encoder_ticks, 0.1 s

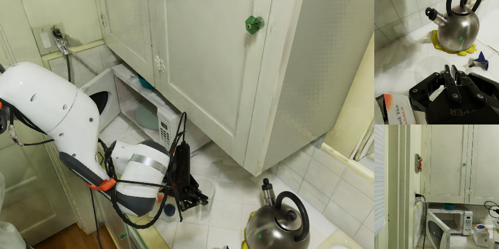R joints -47 6 0 -135 -136 168 -30, 406 -411 141, 38 -64 -67, -89 -46 -7, 9. Camera -120 -636 944, 67 36 -65, 47 -88 0
1509,2116,2048,510,498,3964,1708,9

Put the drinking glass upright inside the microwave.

1516,2084,2041,490,531,3951,1682,0
